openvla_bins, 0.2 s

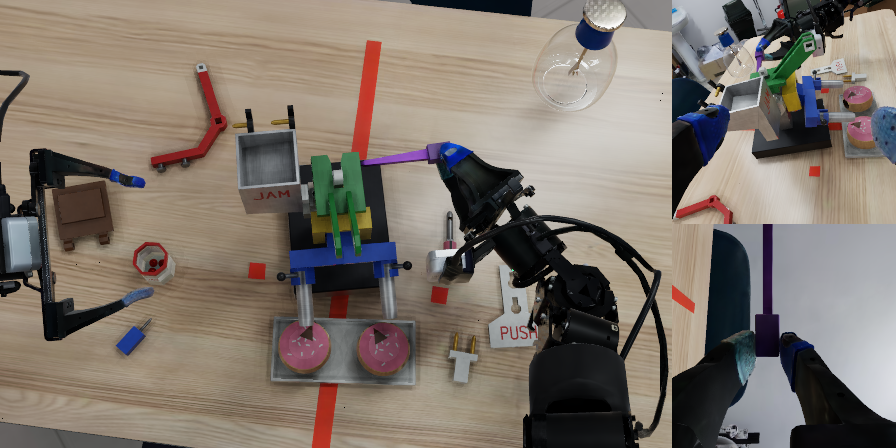R 115 -74 822, -62 -75 22, 0 -29 -96, 14. L -173 12 695, 98 -8 17, 8 100 -2, 91. Camera 895, 0 -32 -95

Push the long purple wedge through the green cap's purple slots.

130 129 127 128 128 129 0 128 128 128 128 128 128 255
